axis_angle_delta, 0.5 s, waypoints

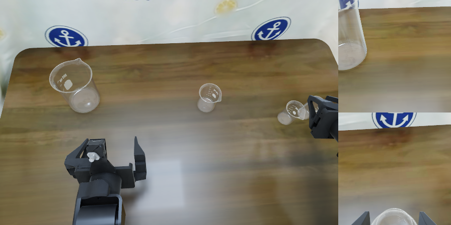R 501 -235 156, 87 -6 -49, -8 -100 -1, 37. L 441 228 117, 92 -1 -39, -1 -100 0, 99. Camera 279 135 610, 42 -7 -91, -7 -100 4

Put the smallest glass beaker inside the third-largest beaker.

right position: 2.4 -0.2 -5.3; rotation: -0.41 0.88 -0.22 0.9; gripper: 2.6
left gripper: 9.9
